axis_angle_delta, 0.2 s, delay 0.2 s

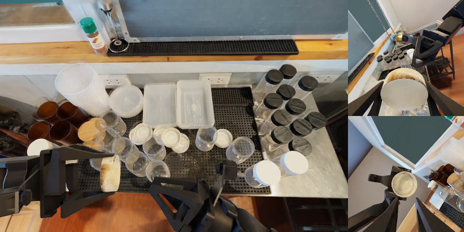R 441 -124 248, 41 88 24, 57 -4 -82, 25. L 458 -36 268, 13 -98 -13, -91 -6 -40, 60. Camera 416 -168 576, 45 5 -89, 3 -100 -4

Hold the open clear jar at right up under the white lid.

right position: 0.8 -3.0 -1.5; rotation: -0.57 0.01 -0.82 17.5; gripper: 2.6
left position: 0.2 1.1 0.7; rotation: 0.10 0.94 0.32 14.8; gripper: 4.6
